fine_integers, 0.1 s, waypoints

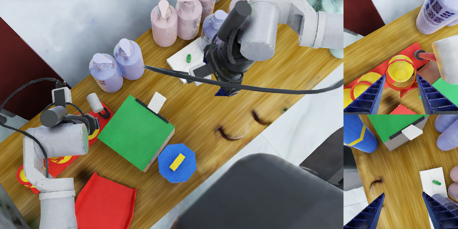R 310 -271 208, 10 33 -94, 96 -29 -1, 75. L 485 68 135, 31 -18 -93, -51 -86 0, 61. Camera 173 -1 1135, 15 -14 -98, -68 -73 0
31006,-27084,20756,-23339,-17236,-4076,7547,48465,6771,13476,28926,-7864,5437,6082

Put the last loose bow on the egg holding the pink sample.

30960,-27126,20701,-23333,-17240,-4068,7622,48317,6947,11541,28963,-7879,5359,5444
